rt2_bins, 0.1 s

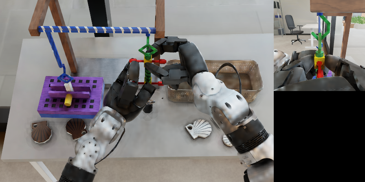R 392 14 214, -1 100 -1, 100 1 1, 16, tips -19 88 122, -17 111 114, -53 60 56. L 388 34 210, 49 -46 74, 84 5 -53, 5, tips 0 77 124, -1 88 127, 42 40 58. Camera -3 -1 702, 55 5 -83, 6 -100 -2

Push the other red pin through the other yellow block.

0 128 128 128 128 128 128 158 128 128 128 128 128 128 128 128 128 128 128 128 128 127 128 175 128 128 128 128 128 128 128 128 128
